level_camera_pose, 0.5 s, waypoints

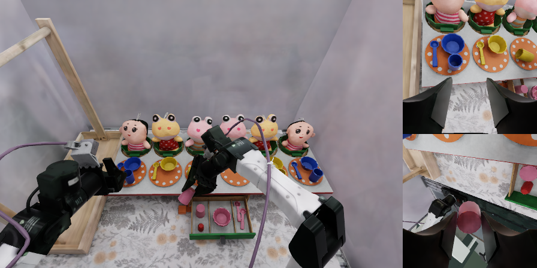R -22 601 334, -58 81 7, 80 58 -13, 35. L -255 535 347, 17 39 90, 97 -23 -8, 54. Camera 810, 2 71 70, 100 -3 0
R495650334442581507580558487035 L436634337517539590597477492054

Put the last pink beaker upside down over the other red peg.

R502665325464587534591525533000 L432638334513550586599500485054
